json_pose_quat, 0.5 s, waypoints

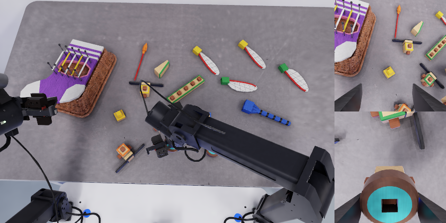R 194 -27 98, 12 11 -99, 41 -91 -5, 51. L 210 254 346, 66 -22 -72, -8 -97 22, 47. Camera -12 -14 824, 39 1 -92, 3 -100 0
{"right": {"position": [0.194, -0.027, 0.098], "rotation": [0.041, -0.975, -0.207, -0.070], "gripper": 0.051}, "left": {"position": [0.210, 0.254, 0.346], "rotation": [0.118, 0.927, 0.001, 0.355], "gripper": 0.047}}

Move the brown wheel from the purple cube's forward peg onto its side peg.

{"right": {"position": [0.209, -0.025, 0.139], "rotation": [0.168, -0.856, -0.390, -0.294], "gripper": 0.036}, "left": {"position": [0.227, 0.171, 0.306], "rotation": [0.434, 0.835, -0.041, 0.335], "gripper": 0.046}}
